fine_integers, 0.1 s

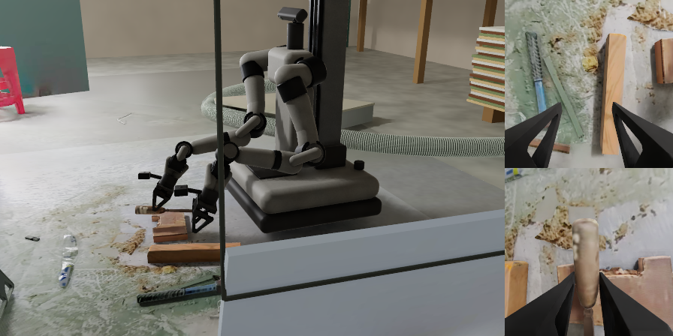R 568 -19 101, 50 6 -86, -24 -95 -21, 30. L 491 292 162, 43 -9 -90, -23 -97 -1, 67. Base. Camera 810 1717 882, -32 -88 -34, -94 34 0
56776,-1856,10113,-28673,4400,-7579,3044,49085,29242,16178,30020,-3458,6910,6655,0,0,0

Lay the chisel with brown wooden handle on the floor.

56719,-2009,10267,-28687,4440,-7542,0,49089,29238,16184,30016,-3465,6925,6820,-2,0,0
